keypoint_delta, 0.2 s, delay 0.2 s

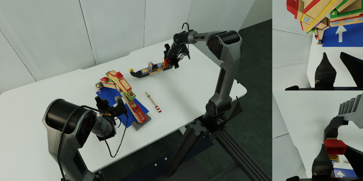R 200 683 782, -12 95 28, 32 31 -90, 52. L -146 674 458, -17 49 85, 41 82 -39, 45. Camera 804, 0 78 63, 100 0 0

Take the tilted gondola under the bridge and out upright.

R519526526523532395491489463 L500507497501508492503510497
